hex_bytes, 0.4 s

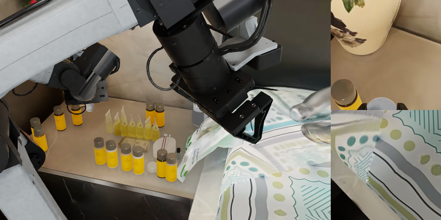R 95 300 461, 44 86 27, 52 0 -85, 98. L -203 485 870, -15 52 84, 98 -1 18, 19. Camera 615, 0 53 85, 100 0 0

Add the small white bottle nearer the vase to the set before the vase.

8008008008008008000006C56778AC90A80177DEDB
